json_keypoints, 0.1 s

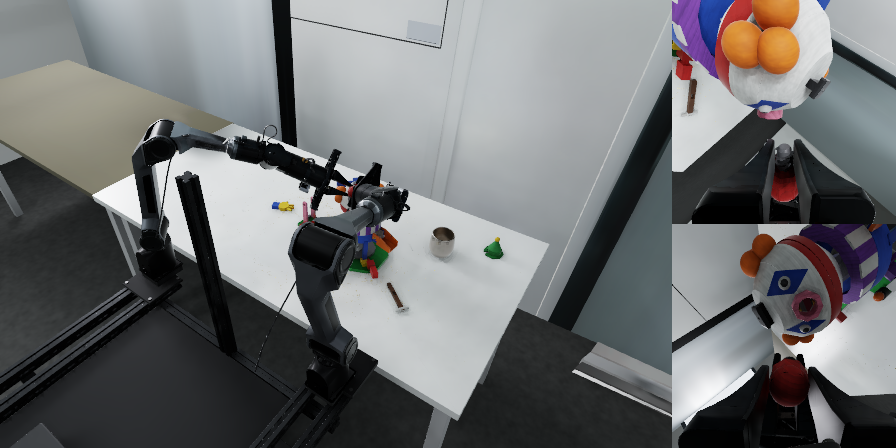R 335 -124 279, 51 71 -48, -68 -2 -74, 31. L 347 -95 267, 52 -71 -46, 68 2 73, 15. Camera -458 -636 948, 63 45 -63, 59 -81 1
{"right": {"points": [274.1, -209.5, 337.4, 352.0, -123.3, 298.0, 317.4, -124.3, 260.4]}, "left": {"points": [283.7, -9.4, 322.9, 358.7, -94.8, 280.3, 334.7, -95.6, 254.4]}}

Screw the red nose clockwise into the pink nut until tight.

{"right": {"points": [273.4, -209.6, 338.0, 346.6, -123.7, 293.3, 321.6, -124.3, 266.3]}, "left": {"points": [283.7, -9.4, 322.9, 362.3, -94.7, 284.2, 331.1, -95.7, 250.4]}}
